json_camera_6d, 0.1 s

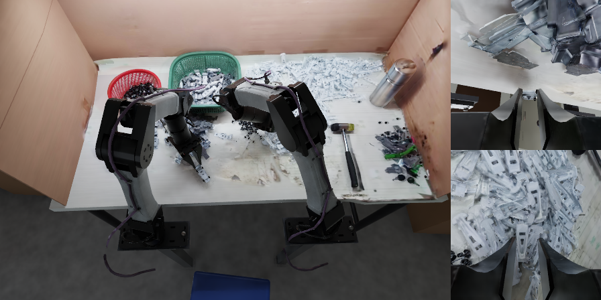R 179 -81 955, 78 1 62, 58 34 -74, 27. L -99 42 913, 18 66 73, 81 -52 27, 18. Camera 858, -2 -47 -88
{"right": {"position": [0.179, -0.081, 0.955], "rotation": [0.220, -0.941, -0.257, 0.581, 0.338, -0.740], "gripper": 0.027}, "left": {"position": [-0.099, 0.042, 0.913], "rotation": [-0.558, -0.545, 0.626, 0.811, -0.517, 0.272], "gripper": 0.018}}

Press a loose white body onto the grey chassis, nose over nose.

{"right": {"position": [0.180, -0.082, 0.962], "rotation": [0.253, -0.918, -0.306, 0.595, 0.397, -0.699], "gripper": 0.026}, "left": {"position": [-0.099, 0.042, 0.913], "rotation": [-0.557, -0.545, 0.627, 0.811, -0.518, 0.272], "gripper": 0.003}}
